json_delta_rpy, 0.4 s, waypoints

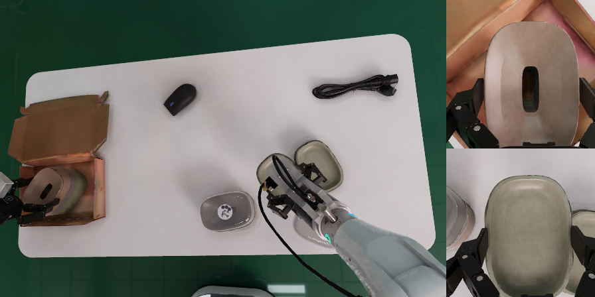R 485 -225 120, 33 31 -89, 70 -72 0, 87. L 450 426 98, 36 -25 -90, -57 -82 0, 96. Camera 456 -200 894, 13 16 -98, 2 -99 -16

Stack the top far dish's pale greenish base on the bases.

{"right": {"position": {"x": 38.6, "y": -88.9, "z": -34.9}, "rotation": {"roll": 0.1, "pitch": 0.1, "yaw": -13.3}, "grip": 0.73}, "left": {"rotation": {"roll": 0.0, "pitch": 0.0, "yaw": -0.1}, "grip": 0.80}}
